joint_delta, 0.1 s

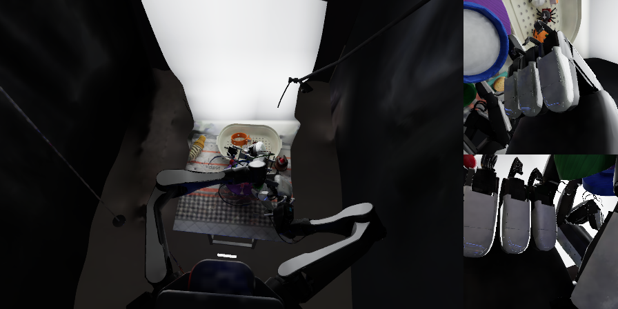R joints -52 -58 34 59 78 -58, 398 -110 107, 46 87 -17, -89 46 0, 47, tips 35 108 73, 37 36 78, 22 74 7, 37 72 -7, 50 71 -23. L joints -1 -107 74 53 70 36, 455 -48 162, -5 35 -93, 89 -40 -20, 69, tips 21 -119 81, 21 -23 83, 19 -76 9, 34 -74 0, 49 -77 -18. Camera -94 -8 1162, 52 1 -86, 4 -100 1

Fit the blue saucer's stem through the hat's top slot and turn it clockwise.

R500500500500500500453t500500500 L504502498507495495455t500500500i500500500
